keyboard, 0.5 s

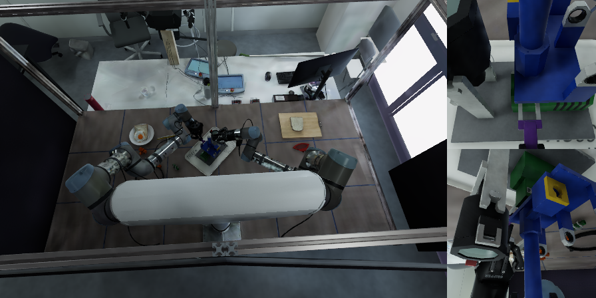R -63 1393 734, -86 49 13, -15 1 -99, 35. L -180 1541 802, 38 88 -30, -62 0 -78, 13. Camera 1651, 0 91 42, 100 0 0

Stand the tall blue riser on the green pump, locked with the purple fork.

L> d4 s3 x13
